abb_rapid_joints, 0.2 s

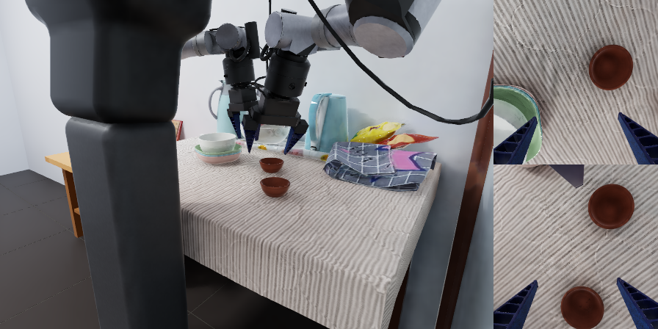R joints -31 -61 45 -131 -57 70 -77, 268 -130 99, 15 37 -92, 79 -60 -12, 97. L joints -62 28 -54 -93 58 88 42, 359 3 100, 9 -16 -98, -36 -93 12, 97. Camera -359 -537 294, 76 58 -30, 61 -80 0
T_ROB_R: MoveAbsJ [-30.6,-61.3,44.6,-130.6,-56.9,70.2,-76.7], vmax, fine, tool0;
T_ROB_R: g_MoveTo 96.8;
T_ROB_L: MoveAbsJ [-61.6,28.5,-54.3,-92.9,57.7,87.5,41.9], vmax, fine, tool0;
T_ROB_L: g_MoveTo 96.9;

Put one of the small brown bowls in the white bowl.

T_ROB_R: MoveAbsJ [-24.7,-69.0,43.9,-133.4,-57.7,63.7,-84.5], vmax, fine, tool0;
T_ROB_R: g_MoveTo 98.0;
T_ROB_L: MoveAbsJ [-64.3,23.3,-57.6,-89.2,54.5,86.1,44.1], vmax, fine, tool0;
T_ROB_L: g_MoveTo 97.9;
